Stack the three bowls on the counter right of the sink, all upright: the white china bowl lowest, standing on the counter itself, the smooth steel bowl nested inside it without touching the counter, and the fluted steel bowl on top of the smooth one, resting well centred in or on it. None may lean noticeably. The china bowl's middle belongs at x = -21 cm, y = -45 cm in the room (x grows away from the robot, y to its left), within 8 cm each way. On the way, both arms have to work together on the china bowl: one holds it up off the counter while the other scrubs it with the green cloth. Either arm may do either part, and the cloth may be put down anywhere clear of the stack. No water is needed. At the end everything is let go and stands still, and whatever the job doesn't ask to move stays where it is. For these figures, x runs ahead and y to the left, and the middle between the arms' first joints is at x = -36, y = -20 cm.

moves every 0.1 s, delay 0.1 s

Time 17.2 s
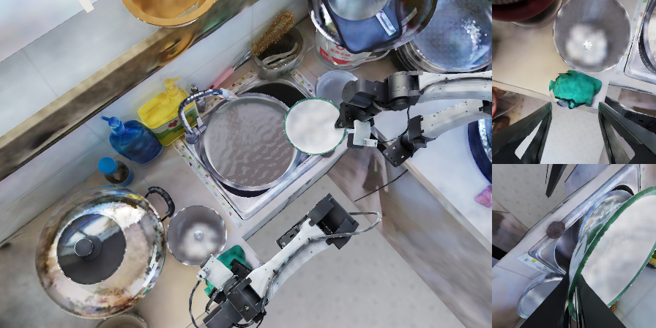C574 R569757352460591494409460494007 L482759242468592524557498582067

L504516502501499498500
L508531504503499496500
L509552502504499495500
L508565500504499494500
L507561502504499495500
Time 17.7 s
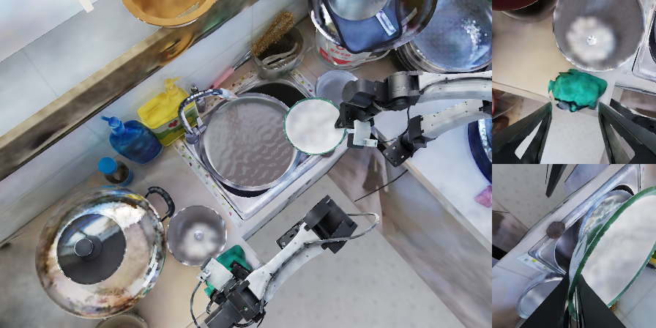C574 R569757352460591494409460494007 L481768240468592524556499583067

L509552506504499495500
L509544508503500496500
L509542510502500497500
L509539511503500496500
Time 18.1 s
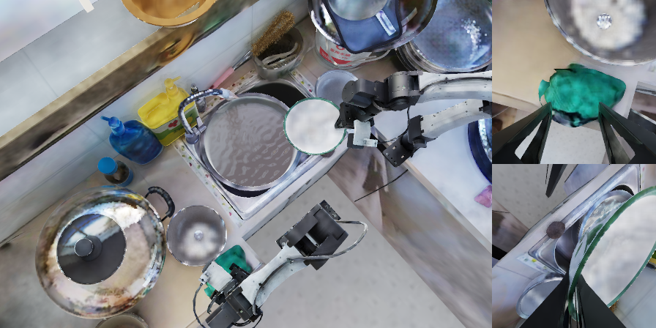C574 R569757352460591494409460494007 L481785239468592524556498583067

L510535513503500496500
L505523507501499497500
L503516500500499496500
L506516500499499494460
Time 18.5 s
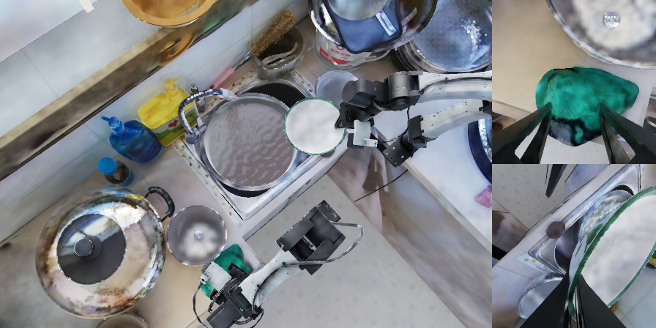C574 R569757352460591494409460494007 L478787239464590525556500583068

L507515500499499494460
L509516500498499493460
L510516500498499493463
L510516500498499493463
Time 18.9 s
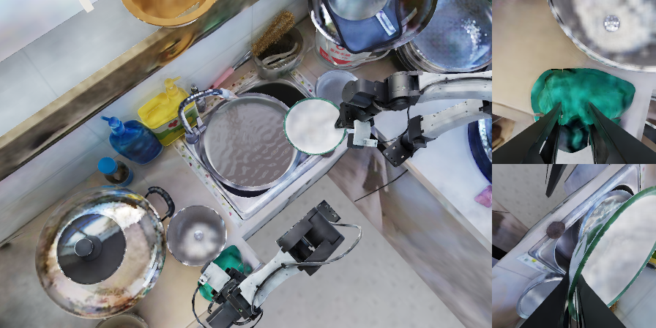C574 R569757352460591494409460494007 L477787239462589526556499583037

L510516500498499493463
L510515500498499493490
L510515500498499493490
L509501499497499494490
L509486497496499496490
L509470496495500496490
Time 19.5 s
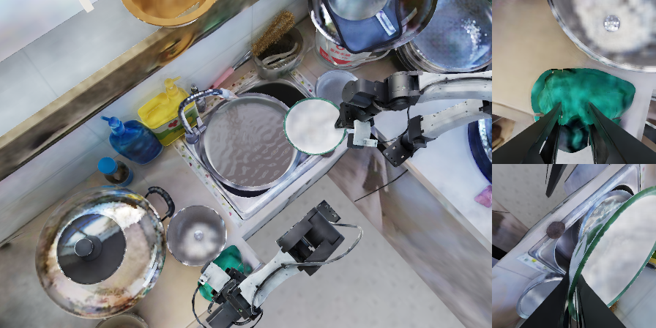C574 R569757352460591494409460494007 L478787239463589526556499583037

L508455495495500497490
L501452492495500501490
L497458492496500503490
L499475496
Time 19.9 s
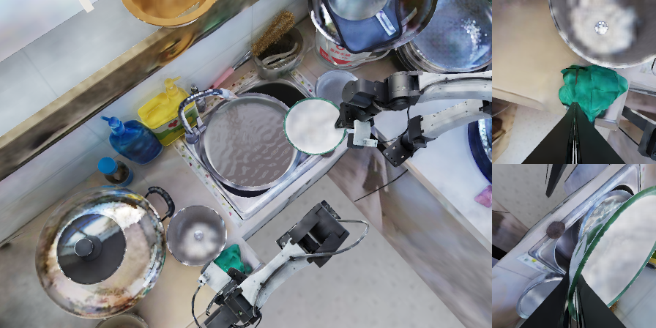C574 R569757352460591494409460494007 L480776238469592525555496583000

L500500500500500500500
L500500500
L502500502
L502500502
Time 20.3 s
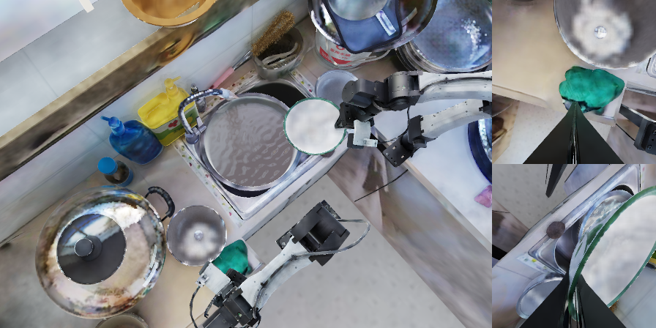C574 R569757352460591494409460494007 L480775238469592525555496583000

L502495502501500499514
L502490502501500499513
L501482500500500500530
L499476499499500501521
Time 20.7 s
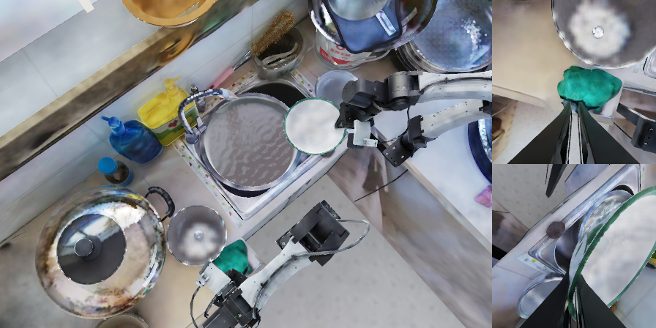C574 R569757352460591494409460494007 L481773239471592526555494583023

L498473498498500502531
L498471498498500502522
L499472499498500502523
L499474499497500503514
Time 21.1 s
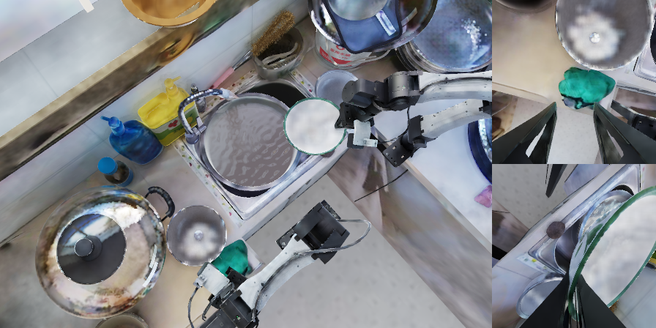C574 R569757352460591494409460494007 L480768238472592527555493583058

L500481499497500503506
L500485500497500503500
L501488500498500502500
L501488501498500502500
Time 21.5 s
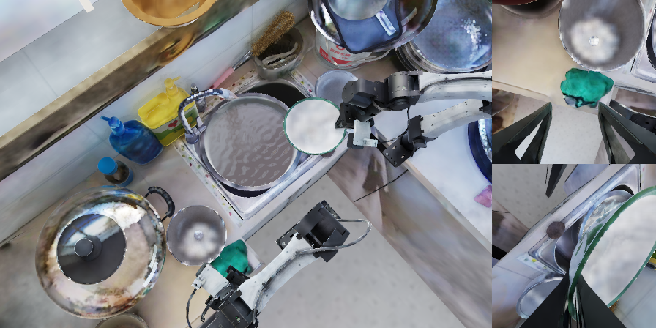C574 R569757352460591494409460494007 L480765238472592527555493583067

L500488500498500503500
L500489500498500503500
L500490500498500502500
L500493500
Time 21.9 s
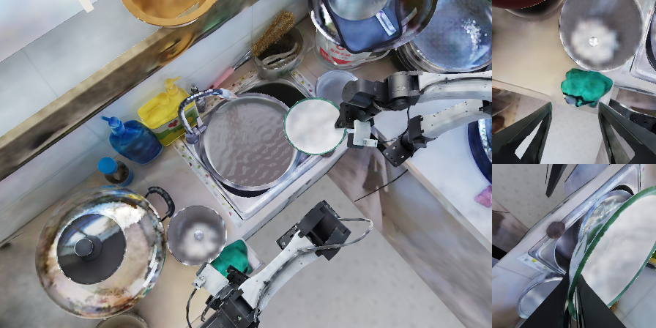C574 R569757352460591494409460494007 L480763238470592526555494583067

L500497500
hold
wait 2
L507515507501500498500
L512530513503499497500
